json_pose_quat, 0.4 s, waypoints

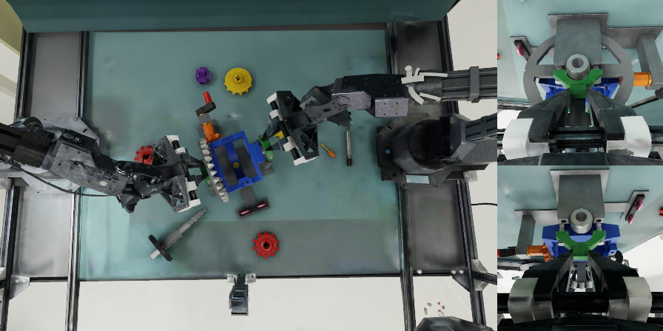R -5 -70 154, -21 53 -82, -94 -35 1, 19. L -63 83 138, 17 -54 -82, 94 33 -2, 19. Camera -161 -10 797, 16 -2 -99, -2 -100 2
{"right": {"position": [-0.005, -0.070, 0.154], "rotation": [0.167, -0.783, 0.545, 0.249], "gripper": 0.019}, "left": {"position": [-0.063, 0.083, 0.138], "rotation": [0.238, 0.549, 0.781, -0.181], "gripper": 0.019}}

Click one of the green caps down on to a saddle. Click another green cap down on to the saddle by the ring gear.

{"right": {"position": [-0.007, -0.069, 0.144], "rotation": [0.164, -0.784, 0.545, 0.248], "gripper": 0.007}, "left": {"position": [-0.063, 0.083, 0.137], "rotation": [0.238, 0.549, 0.781, -0.180], "gripper": 0.008}}
